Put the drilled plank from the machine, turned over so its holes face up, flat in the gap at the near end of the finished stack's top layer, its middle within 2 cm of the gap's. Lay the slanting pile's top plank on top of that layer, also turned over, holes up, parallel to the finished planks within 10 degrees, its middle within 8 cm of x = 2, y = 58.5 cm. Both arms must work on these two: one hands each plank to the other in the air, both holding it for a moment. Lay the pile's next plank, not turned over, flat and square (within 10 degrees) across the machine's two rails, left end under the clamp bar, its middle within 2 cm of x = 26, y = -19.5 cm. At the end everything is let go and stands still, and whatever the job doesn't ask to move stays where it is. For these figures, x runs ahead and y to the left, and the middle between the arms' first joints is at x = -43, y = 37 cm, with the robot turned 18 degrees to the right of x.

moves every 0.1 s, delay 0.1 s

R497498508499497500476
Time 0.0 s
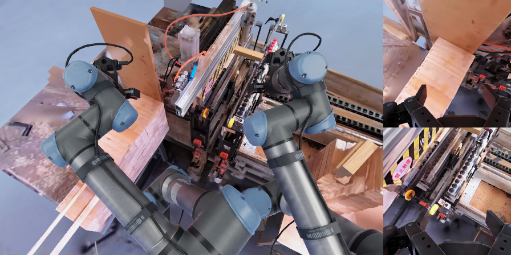C561 R564665380497588547600502504088 L431668377501589546600497503088

R494496516498493500476
R490493537496486500477
R487492550494481500494
R489495565494478501500
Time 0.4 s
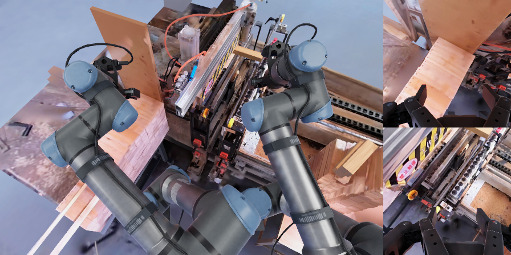C561 R562664388492590543599502515064 L431668377501589546600497503088

R491498568495477502500
R498505572498478504500
R502508572499478505500
R510514571501480505500
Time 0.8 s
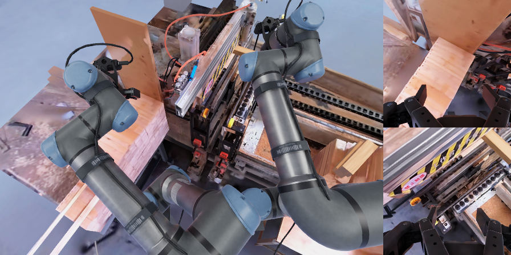C561 R559664413477591534590507542064 L431668377501589546600497503088

R513516569502481505500
R518522566504483506500
R521524565505483506500
R527528562506484506500
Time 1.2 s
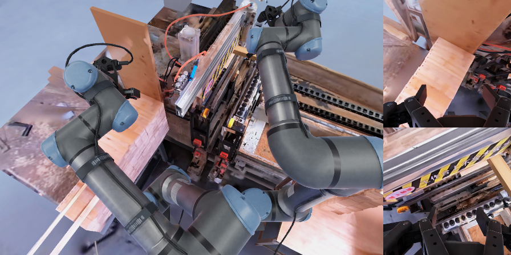C561 R564670438463588530577511563064 L431668377501589546600497503088

R529530560507485506500
R533534556508487507500
R534536553509487507500
R537540549509488506500
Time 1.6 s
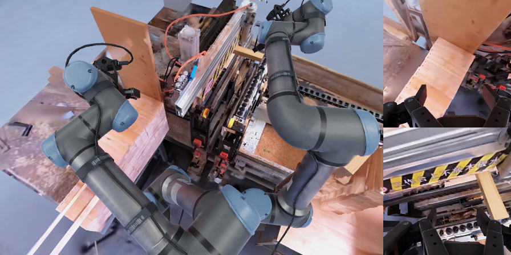C561 R575681459451582529563510577064 L431668377501589546600497503088

R537542547510489506500
R534544542510491505500
R530544538510492505500
R520535526507494503500
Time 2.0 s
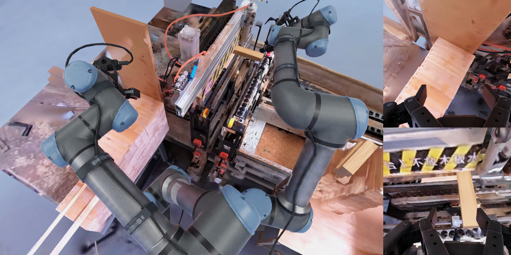C561 R588697476441574532551504586064 L431668377501589546600497503088

R513525518505496502500
R504511508
R502505505
hold
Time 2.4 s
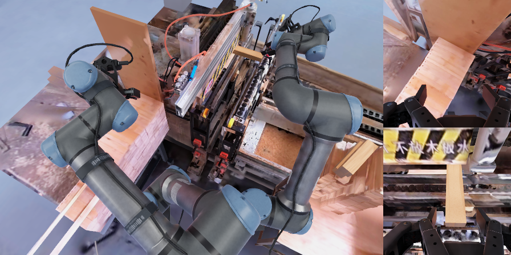C561 R592705481438571533547500588064 L431668377501589546600497503088

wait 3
R497504502
R493508504
R485516508
R479522511500499500500
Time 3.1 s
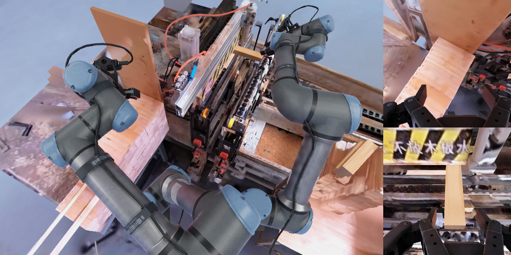C561 R590706483438571533547500588064 L431668377501589546600497503088

R477525512
R478524511
R482521509
R485518507
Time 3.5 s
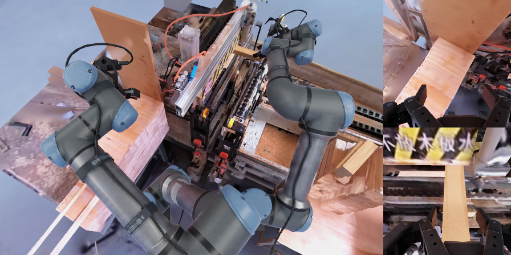C561 R583714487437571533546500589064 L431668377501589546600497503088

R491513504
R494509502
R497504501499500500460
R499502500499500500460
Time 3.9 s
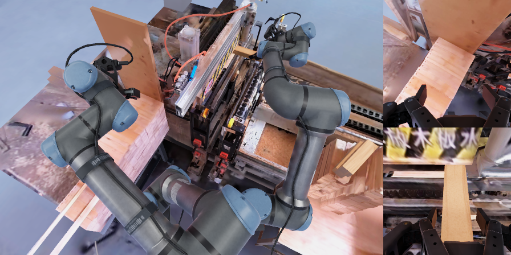C561 R579718489437571533546500589064 L431668377501589546600497503088

R500501500499500500460
R500501500500500500460
R500501500500500500460
R500501500500500500460
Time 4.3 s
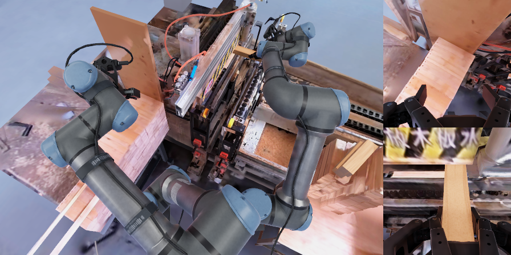C561 R579718489437571533546500589043 L431668377501589546600497503088

R500501499500500500460
hold
R501499499499500499490
R503498498
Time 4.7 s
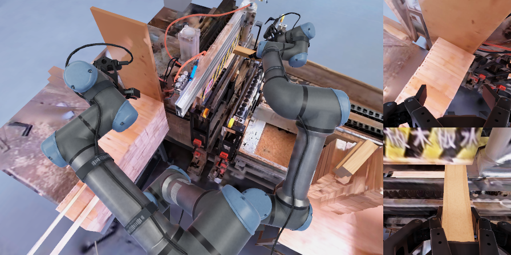C561 R579718489437571533546500589043 L431668377501589546600497503088

R510496495498500497490
R516494492499500497490
R524488489499500497490
R526482487
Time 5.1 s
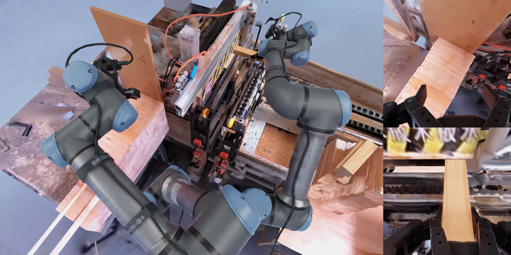C561 R583718487439573531546501589043 L431668377501589546600497503088

R531469483500504500490 L506492499500496498500
R534460480500508501490 L511484498500492496500
R537450472498514503490 L525465495501483492476
R537449465495517504490 L534454493501477490476
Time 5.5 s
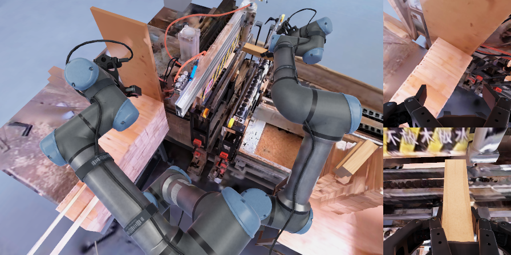C561 R594708480441574534552502585043 L434664376501589546599494510087

R529447455491520506490 L545444489502471487478
R521448450489521507490 L548445486503470486493
R506451443485520509490 L552447482505470484500
R496454440483519510490 L554449480506471484500
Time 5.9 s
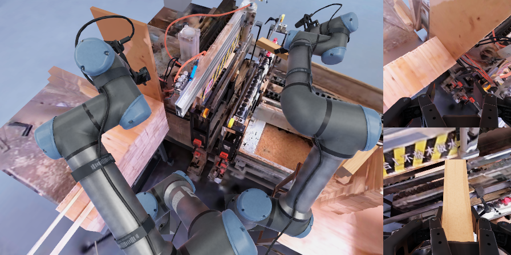C561 R604690464445574539571516569043 L450645372499588548587477543064

R483460437479517510490 L555454477507472483500
R477463437478516510490 L556457476508473482500
R469469436476514510490 L557466477510475479500
R465472437476512510490 L558471480511477478500
